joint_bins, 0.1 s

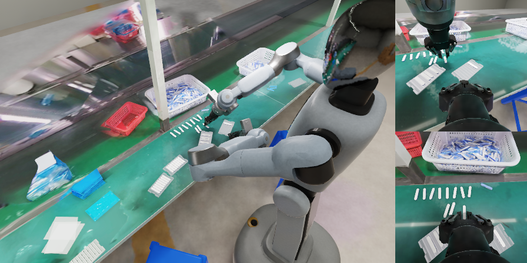R joints 20 61 -76 89 138 -4 63, 583 -110 20, 45 -8 -89, -18 -98 0, 17. L joints -3 -72 82 -105 -92 -4 -64, 441 -128 11, 68 -36 -64, -47 -88 -1, 0. Camera -13 731 1016, 43 -55 -72, -79 -61 0

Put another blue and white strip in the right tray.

127 129 128 127 127 128 127 43 128 128 128 128 128 128 128 0
